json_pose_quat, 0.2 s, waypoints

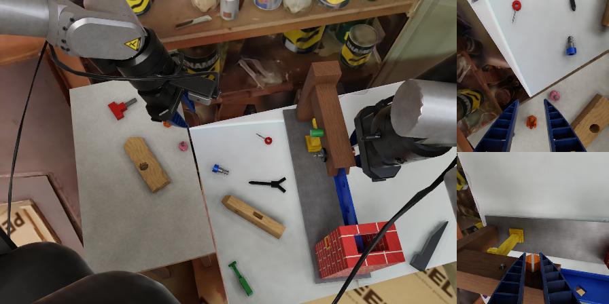R 520 7 130, 14 22 -96, -63 -73 -26, 19. L 377 318 71, 17 -28 -95, -89 -45 -2, 37. Camera 152 -21 775, 29 28 -91, 69 -72 0
{"right": {"position": [0.520, 0.007, 0.130], "rotation": [0.130, -0.931, 0.341, -0.029], "gripper": 0.019}, "left": {"position": [0.377, 0.318, 0.071], "rotation": [0.077, 0.840, -0.517, 0.146], "gripper": 0.037}}

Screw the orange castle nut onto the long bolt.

{"right": {"position": [0.520, 0.007, 0.131], "gripper": 0.000}, "left": {"position": [0.364, 0.352, 0.065], "rotation": [0.025, 0.826, -0.560, 0.052], "gripper": 0.038}}
